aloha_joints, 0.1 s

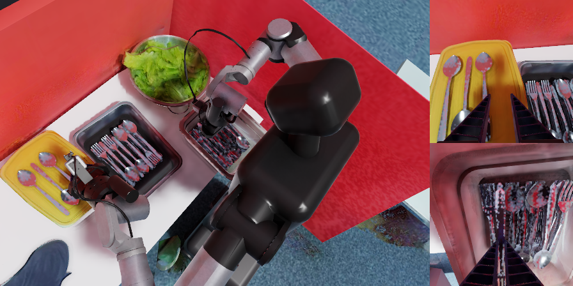R joints -79 -46 82 -122 -75 79 10, 230 -82 107, -1 -1 -100, -8 -100 1, 11. L joints 3 69 -4 -124 32 46 48, 452 351 197, 80 -5 -60, -7 -100 0, 33. Camera 117 422 1176, 7 -41 -91, -75 -62 22
[0.052, 1.197, -0.063, -2.168, 0.551, 0.800, 0.832, 0.32, -1.386, -0.807, 1.427, -2.127, -1.316, 1.375, 0.175, 0.11]

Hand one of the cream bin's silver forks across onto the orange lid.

[0.035, 1.236, -0.119, -2.259, 0.599, 0.763, 0.901, 0.32, -1.432, -0.779, 1.279, -2.077, -1.425, 1.487, 0.257, 0.00]
